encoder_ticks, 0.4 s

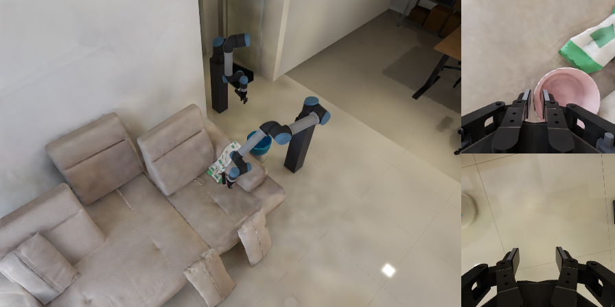R joints -116 -35 123 -178 -90 76, 79 -127 486, 0 0 -100, -20 -98 0, 48. L joints -191 0 35 -128 -104 23, 851 508 415, -1 -25 -97, -56 -80 22, 15. Camera 1811 1575 2677, -42 -46 -79, -74 67 1
731,1653,3448,20,1025,2910,48,-125,2053,2450,590,860,2308,15

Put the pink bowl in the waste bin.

731,1653,3448,20,1025,2910,48,-123,2042,2451,601,864,2310,0
